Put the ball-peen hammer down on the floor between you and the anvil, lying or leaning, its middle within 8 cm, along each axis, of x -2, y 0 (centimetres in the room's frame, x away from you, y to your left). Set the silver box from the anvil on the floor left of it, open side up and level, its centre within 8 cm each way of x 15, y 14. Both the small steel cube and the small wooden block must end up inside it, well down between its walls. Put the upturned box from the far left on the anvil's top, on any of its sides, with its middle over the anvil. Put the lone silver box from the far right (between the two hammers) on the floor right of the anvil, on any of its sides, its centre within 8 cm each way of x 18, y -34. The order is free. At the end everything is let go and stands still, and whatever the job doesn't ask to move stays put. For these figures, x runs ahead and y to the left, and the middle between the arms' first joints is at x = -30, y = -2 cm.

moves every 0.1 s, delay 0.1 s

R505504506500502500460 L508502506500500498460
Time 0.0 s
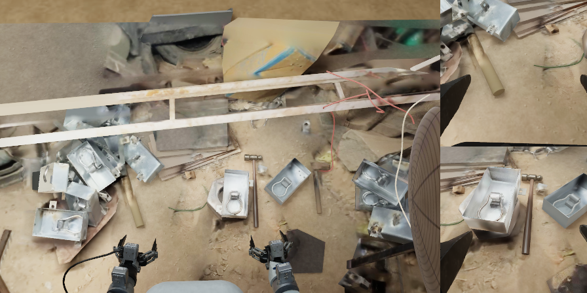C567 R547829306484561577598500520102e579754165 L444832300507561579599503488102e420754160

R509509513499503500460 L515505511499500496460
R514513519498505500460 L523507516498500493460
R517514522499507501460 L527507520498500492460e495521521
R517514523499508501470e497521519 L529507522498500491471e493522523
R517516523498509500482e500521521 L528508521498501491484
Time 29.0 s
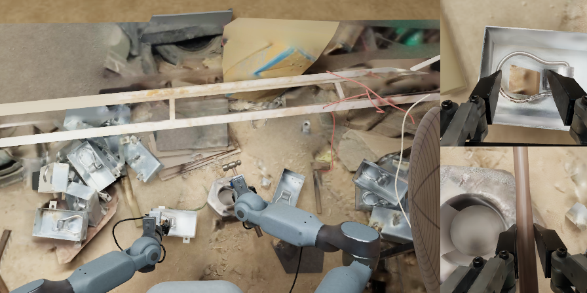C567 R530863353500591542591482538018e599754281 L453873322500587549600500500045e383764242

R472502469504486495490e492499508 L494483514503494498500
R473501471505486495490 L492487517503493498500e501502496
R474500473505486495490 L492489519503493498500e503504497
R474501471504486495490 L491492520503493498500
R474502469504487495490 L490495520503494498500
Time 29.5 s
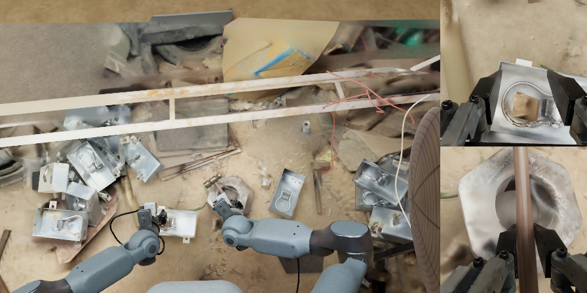C567 R517863340498587549577470556018e595755284 L451865331497584554599496512045e383764242

R474502469503491497490 L490497522503494499500
R474502469501494498490e483506507 L491498523503493498500
R474502471497491499490e486497513 L491499522502493498500
R474500473495487500490 L489500522502493498500
R478498477493485500490 L490500523503493498500
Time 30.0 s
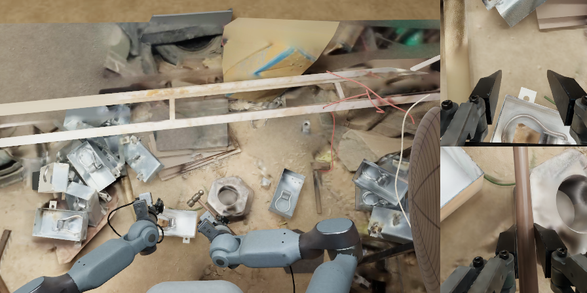C567 R504864326493587548565468569018e589756287 L447864343493582557597493523045e386766244

R477499475491483501490 L490500522503493498500
R476498477492482501490e490476525 L490500522503494498500e511509502
R477498477492482501490e484473529 L489500522503494499500e512509502
R477499477492481501490 L489502521503493499500
R479500478492482501490 L490502521503493498500
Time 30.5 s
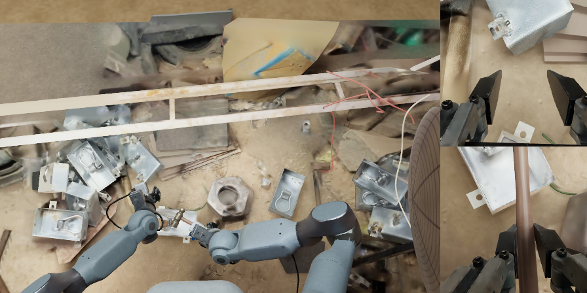C567 R492863313478593528541483589018e585747297 L442864354489579560594488533045e390770246

R480503478492482500490 L489501522503493498500
R480504480492482500490e469477525 L488501522502493498500
R482508482493484500490e465478523 L490501522502493498500
R485511486494485500490 L490501523503493498500
R490517489496491499490 L490502521503494498500
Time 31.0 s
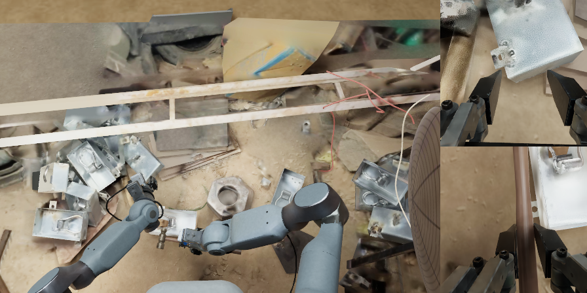C567 R480865302471595505511499599018e574738307 L438864366484577562588483543045e396773250

R490519491499496499490 L489503520503494499500
R491521490 L490503519503493499500
R493522488 L492503518503493498500
R496521492 L492502516503493498500
R497520495 L492503514502493498500e516507505
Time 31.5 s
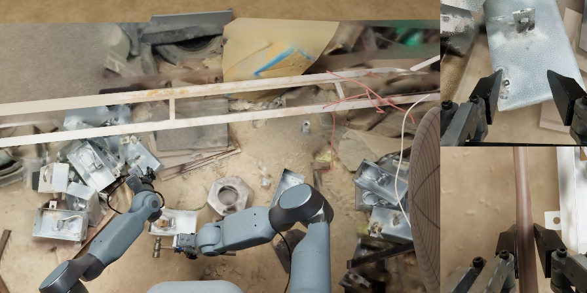C567 R476874298471596501505501600018e565742307 L434865376479574564582478552045e402775255

R498519496 L494503513502494498500e516507505
R499517496 L494503511502494498500
R500511497 L495502506502496499500
R500508498 L497501506502496499500
R499508498e501510494 L497502506502495499500
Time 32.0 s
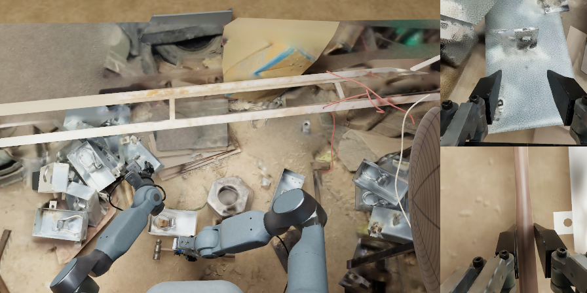C567 R475881297471596501505501600018e562747305 L431866382475572565576474559045e408777257

R499507497e502509494 L498501505502496499500
R499507497 L497501505502496499500
R499508499 L497501505502494498500
R499508499 L498501506502495498500
R499508498 L497501506502496499500
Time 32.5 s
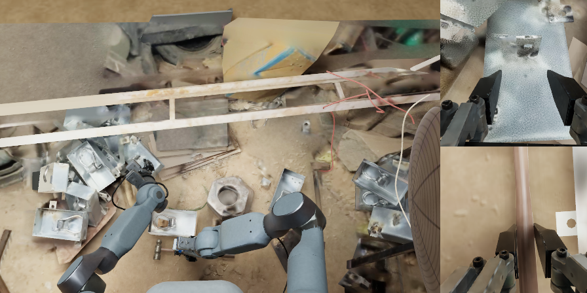C567 R475884297471596501505501600018e562750303 L430866385471570565570470564045e412778259

R499506497 L497502504
R499503497e502505496 L500501502
R499502497e503504497
R500502497
R500502498
